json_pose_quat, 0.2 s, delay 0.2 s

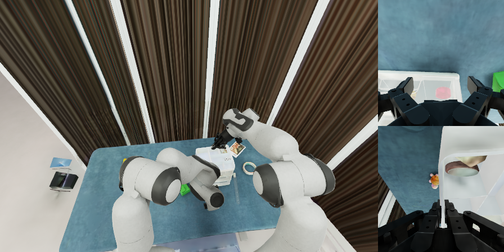R 590 -78 241, -8 61 -79, -99 -13 0, 5. L 415 -19 32, 55 9 -83, -19 98 -2, 85. Camera -70 67 1103, 70 1 -71, -1 -100 -2
{"right": {"position": [0.590, -0.078, 0.241], "rotation": [0.216, -0.711, 0.623, 0.244], "gripper": 0.005}, "left": {"position": [0.415, -0.019, 0.032], "rotation": [0.291, -0.096, 0.952, 0.017], "gripper": 0.085}}

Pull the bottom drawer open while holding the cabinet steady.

{"right": {"position": [0.587, -0.079, 0.233], "rotation": [0.216, -0.710, 0.624, 0.244], "gripper": 0.000}, "left": {"position": [0.419, -0.019, 0.023], "rotation": [0.290, -0.088, 0.952, 0.028]}}
